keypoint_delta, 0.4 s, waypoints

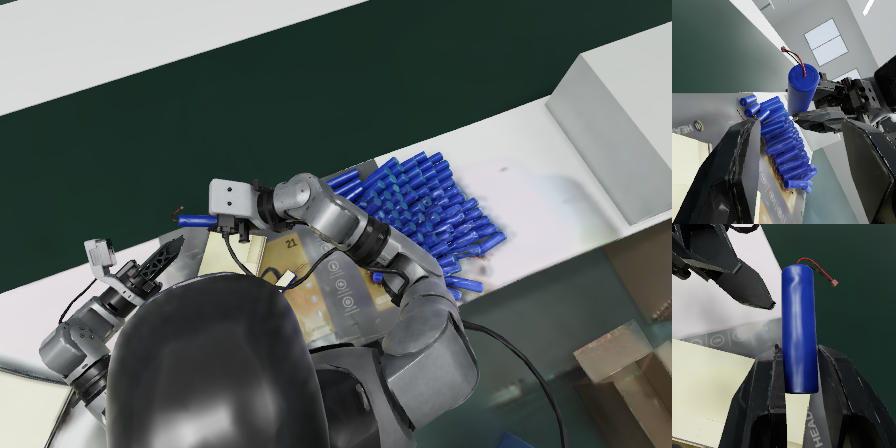R -201 621 251, -88 47 -1, -6 -11 99, 18. L -252 620 215, 66 -3 75, 34 -88 -33, 46. Camera 764, -2 93 37, 100 2 0

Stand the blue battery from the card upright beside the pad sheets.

R500500499499498519501502484 L521497524497509504504490497
